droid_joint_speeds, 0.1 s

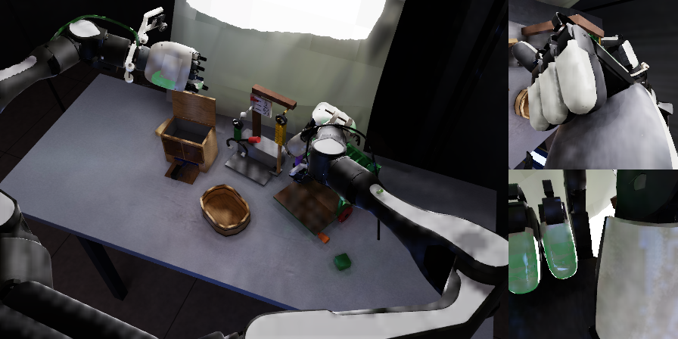R joints -12 -68 59 -80 -45 56, 507 -34 172, 14 77 -62, -97 24 8, 34, tips 30 103 77, 34 46 83, 26 77 6, 42 73 -5, 58 70 -17. L joints 2 -49 86 106 -62 22, 533 250 237, 42 2 -91, 7 -100 1, 38, tips 18 -100 73, 21 -41 88, 10 -74 11, 26 -74 1, 43 -74 -10. Camera -126 -221 880, 57 27 -77, 41 -91 0

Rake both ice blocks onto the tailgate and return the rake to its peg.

[0.08, -0.33, 0.12, 0.21, -0.53, 0.38, 0.58, 0.000, 0.000, 0.000, 0.000, 0.000, 0.000, 0.000, 0.000, 0.000, 0.000, 0.000, 0.000, 0.000, 0.000, 0.000, 0.00, 0.00, 0.00, 0.00, 0.00, 0.00, 0.53, 0.000, 0.000, 0.000, 0.000, 0.000, 0.000, 0.000, 0.000, 0.000, 0.000, 0.000, 0.000, 0.000, 0.000, 0.000]
